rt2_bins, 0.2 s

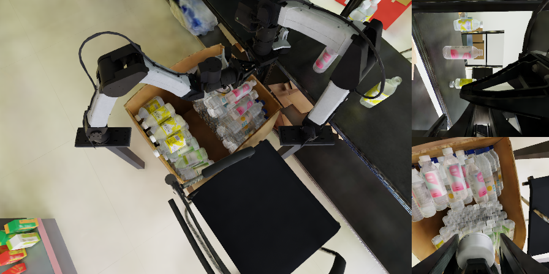R 202 -186 166, -3 -3 -100, -90 -43 4, 42. L 200 -175 170, 42 -91 -3, 1 -3 100, 14. Camera -291 2 829, 33 -1 -94, -1 -100 0

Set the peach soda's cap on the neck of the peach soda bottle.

0 128 128 128 127 128 128 158 128 128 128 128 128 128 225
